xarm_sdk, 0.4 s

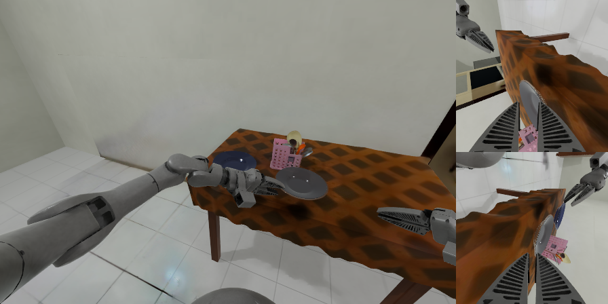R 311 -498 110, 75 51 -42, 17 46 87, 12. L 432 -172 108, 25 -86 -44, 18 48 -86, 35. Base. Camera -117 25 603, 86 0 -51, 0 -100 0
right.set_servo_cartesian([310.8, -498.3, 109.7, 115.5, 14.9, 131.0])
right.set_gripper_position(84)
left.set_servo_cartesian([432.2, -172.1, 108.3, -117.0, 15.9, -172.0])
left.set_gripper_position(250)
base.move(0.0, 0.0, 0.0)

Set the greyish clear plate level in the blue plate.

right.set_servo_cartesian([310.8, -498.2, 109.8, 115.3, 14.8, 130.9])
right.set_gripper_position(86)
left.set_servo_cartesian([432.1, -172.0, 108.4, -117.0, 15.9, -171.9])
left.set_gripper_position(251)
base.move(18.3, -8.2, 1.6)
